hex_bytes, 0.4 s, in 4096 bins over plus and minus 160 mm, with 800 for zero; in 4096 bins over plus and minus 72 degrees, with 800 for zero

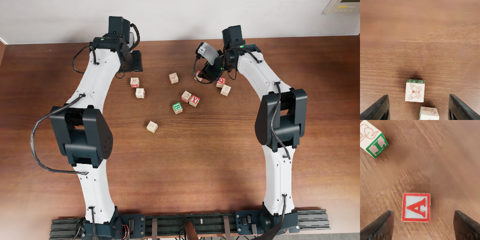R 90 728 489, -52 80 30, 51 1 86, 55. L -189 672 472, -3 91 42, 100 -1 8, 55. Camera 789, -1 93 35, 100 1 0

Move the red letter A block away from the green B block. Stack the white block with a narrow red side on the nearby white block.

8008008008008008006D36E07B4A257FB7A980A6BF
